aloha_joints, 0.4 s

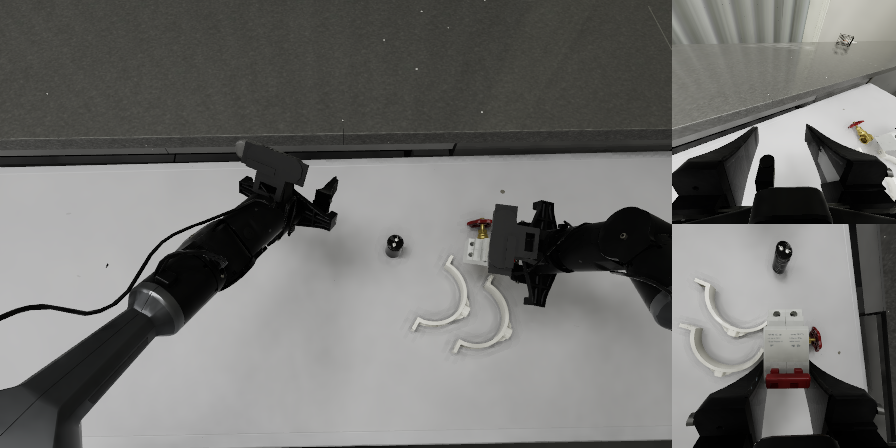R joints -7 99 -66 23 50 -101, 369 -261 99, 27 22 -94, 96 -17 23, 34. L joints -29 104 -70 39 -4 -46, 465 38 170, 77 -43 -47, -45 -89 8, 61. Camera 143 -10 726, 41 2 -91, 1 -100 -2
[-0.512, 1.809, -1.222, 0.676, -0.067, -0.797, 0.61, -0.125, 1.731, -1.148, 0.398, 0.866, -1.756, 0.34]

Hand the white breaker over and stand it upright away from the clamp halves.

[-0.468, 1.768, -1.055, 0.751, -0.373, -0.506, 0.61, 0.032, 1.757, -1.260, 0.382, 0.848, -1.780, 0.00]
